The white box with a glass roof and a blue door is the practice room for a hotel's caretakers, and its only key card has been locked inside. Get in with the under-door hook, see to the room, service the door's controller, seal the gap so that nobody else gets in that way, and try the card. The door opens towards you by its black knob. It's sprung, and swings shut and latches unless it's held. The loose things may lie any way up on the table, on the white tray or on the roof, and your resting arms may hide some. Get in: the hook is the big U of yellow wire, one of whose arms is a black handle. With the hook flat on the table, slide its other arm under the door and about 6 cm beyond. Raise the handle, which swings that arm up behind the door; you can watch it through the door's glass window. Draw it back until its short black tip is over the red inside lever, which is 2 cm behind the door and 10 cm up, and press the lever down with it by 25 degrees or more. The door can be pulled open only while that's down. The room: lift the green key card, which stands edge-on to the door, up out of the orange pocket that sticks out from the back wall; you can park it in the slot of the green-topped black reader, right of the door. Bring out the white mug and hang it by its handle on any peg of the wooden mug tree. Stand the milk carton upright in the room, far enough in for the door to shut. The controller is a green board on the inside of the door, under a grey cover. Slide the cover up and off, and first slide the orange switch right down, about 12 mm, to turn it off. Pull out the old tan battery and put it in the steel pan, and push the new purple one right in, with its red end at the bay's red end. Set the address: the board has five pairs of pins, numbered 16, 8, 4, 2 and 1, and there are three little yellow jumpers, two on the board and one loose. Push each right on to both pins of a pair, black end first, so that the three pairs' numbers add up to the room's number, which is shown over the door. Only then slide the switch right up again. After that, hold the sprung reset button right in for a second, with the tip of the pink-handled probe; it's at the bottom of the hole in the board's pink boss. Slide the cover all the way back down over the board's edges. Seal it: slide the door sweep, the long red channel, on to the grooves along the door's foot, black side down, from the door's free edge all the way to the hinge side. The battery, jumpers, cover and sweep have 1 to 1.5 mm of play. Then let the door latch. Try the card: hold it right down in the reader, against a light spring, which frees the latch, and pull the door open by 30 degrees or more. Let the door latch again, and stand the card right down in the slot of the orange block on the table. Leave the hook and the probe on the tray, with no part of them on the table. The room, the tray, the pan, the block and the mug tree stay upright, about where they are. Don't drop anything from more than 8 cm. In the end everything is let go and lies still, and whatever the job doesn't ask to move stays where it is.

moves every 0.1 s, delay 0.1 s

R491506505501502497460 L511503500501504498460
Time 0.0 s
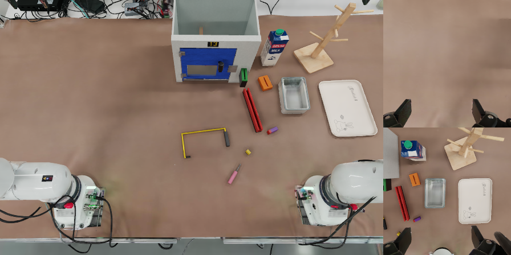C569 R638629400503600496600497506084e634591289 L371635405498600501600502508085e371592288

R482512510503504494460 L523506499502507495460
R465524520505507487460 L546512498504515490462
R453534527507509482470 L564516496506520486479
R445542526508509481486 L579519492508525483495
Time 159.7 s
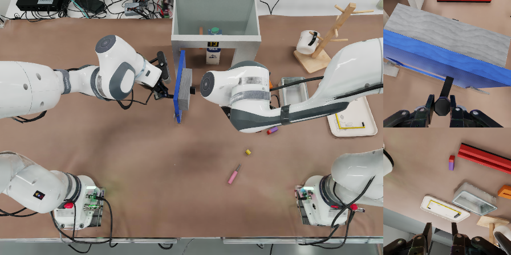C569 R574693345573567508463529589030e626598308 L470710370538592507523499403023e382592286

R502474441487541499500
R497476441487542499500
R491478444488543498500
R488478447488543497500e511496493
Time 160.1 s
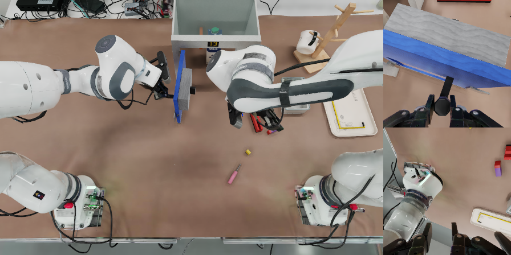C569 R575688323569564466505542591030e628597308 L470710370538592507523499403023e382592286

R484478454488543496500e512495491
R481479459487543496500
R474479467487543496500
R468479474488543496500
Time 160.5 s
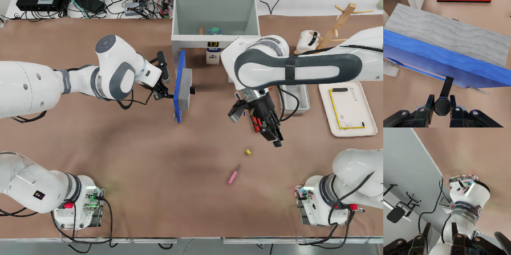C569 R570682306547554430547552571030e632596306 L470710370538592507523499403023e382592286

R460479484488543496500
R454477491488542496500
R448475500488542495500
R444473506488542495500e527501498
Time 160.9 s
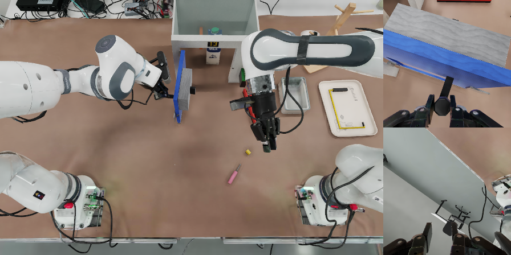C569 R559676299512540409577554534030e637595303 L470710370538592507523499403023e382592286

R443474513487542496500e533502499
R444474517487542497500
R450477523485541499500
R456479529484541500500
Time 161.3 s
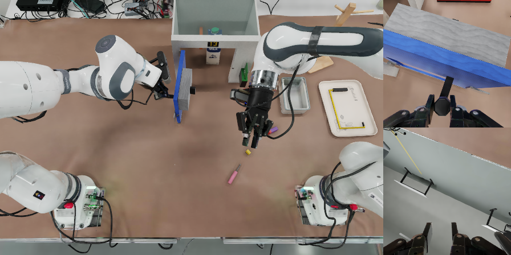C569 R541673302473530408588547490030e641595301 L470710370538592507523499403023e382592286

R463485537483540502500
R468491544483540503500e544511509
R475499550484537504500e535511513
R480504553485535505500
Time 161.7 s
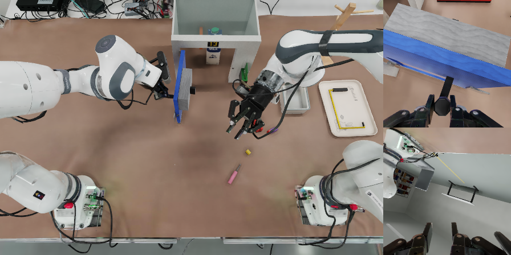C569 R529676313437520425576538447030e647595301 L470710370538592507523499403023e382592286

R485507554486530506500
R487510554488527507500
R487511550491523507500
R486512548493521507500e506514530
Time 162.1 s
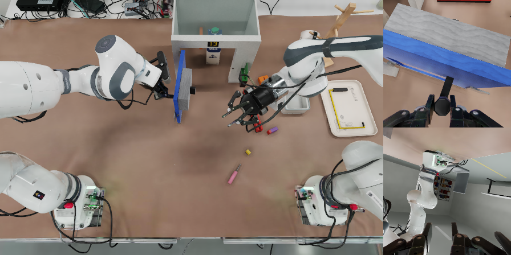C569 R526685331413509451550524417030e650597305 L470710370538592507523499403023e382592286

R486512545494519506500e508517532
R486511542495518506500
R486510542494518507500
R486510543494519508500
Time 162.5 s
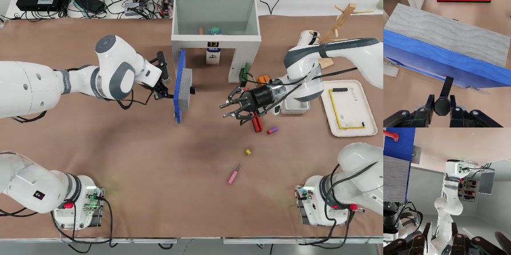C569 R525693342406508467533517407030e649599310 L470710370538592507523499403023e382592286

R486513548493520508500
R485516552492522508500
R483517553492522507500
R480517552492521507500
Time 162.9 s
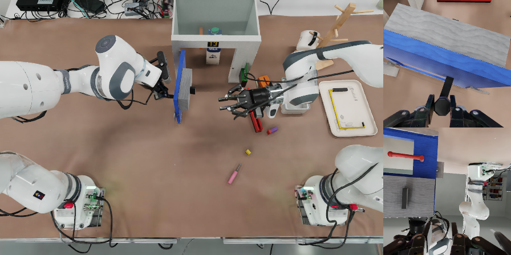C569 R524701354401506489512509401030e651605318 L470710370538592507523499403023e382592286

R476514547494518507500
R474512543495515506500
R470506534498511505500
R468501527499507505500
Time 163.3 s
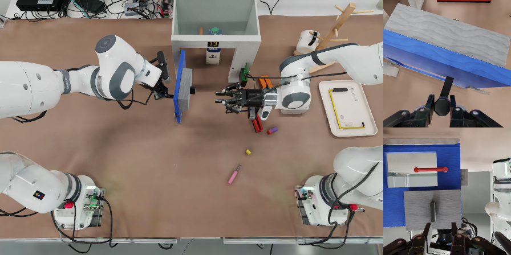C569 R520708366400504509491499400030e653613329 L470710370538592507523499403023e382592286

R468497520501504504500
R470495516502502504500
R474495513503501503500
R477495512503501503500
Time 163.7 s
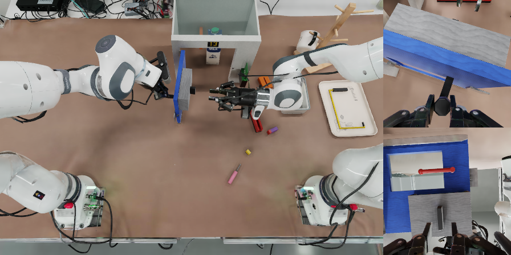C569 R514709369401503511489497401030e651617333 L470710370538592507523499403023e382592286

R482495511503501503500
R486495511503501503500
R489496510503501503500
R490496510503501503500
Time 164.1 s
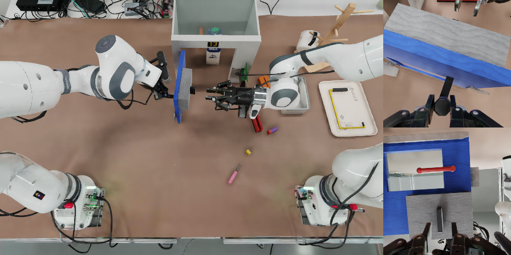C569 R512709369401503511489498401030e650618334 L470710370538592507523499403023e382592286

R490496510503501503500
R490495510503501503500
R490495509503501503500
R490495509503501503500
R489495509503501503500
R489495509503501504500
R489495509503501504500
R489495509503501504500
R490495509503501503500
R490495509503501503500
R491496508502501503500
R492497506502501503500
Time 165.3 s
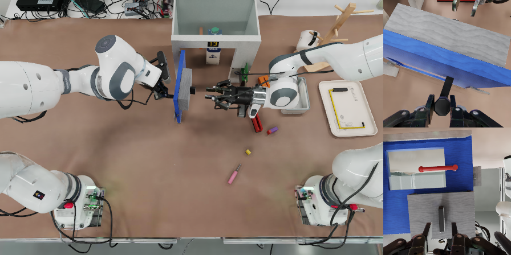C569 R511708370401502511489499401030e650619335 L470710370538592507523499403023e382592286

R493498506
R493497505
R493497506
R493496506
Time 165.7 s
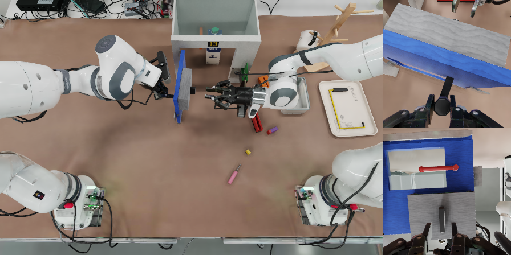C569 R511709370401502512488499401030e650619336 L470710370538592507523499403023e382592286

R493496506
R493496505
R494497505
R494497505
R486497506
R478496506
R471496506503501502500
R468497506503501501500
R469498507
